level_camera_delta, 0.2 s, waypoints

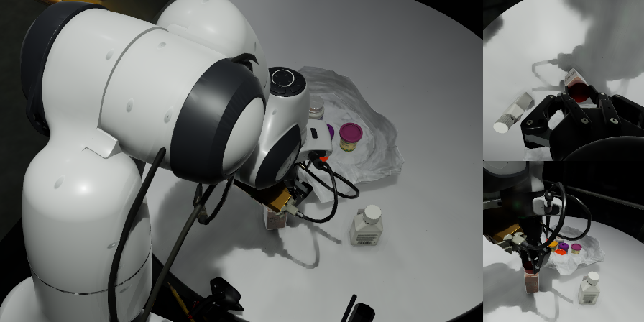R 64 997 573, 1 100 0, -78 0 63, 45. Camera 1101, 0 83 55, 100 0 0

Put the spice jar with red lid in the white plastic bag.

R502461501499499501473
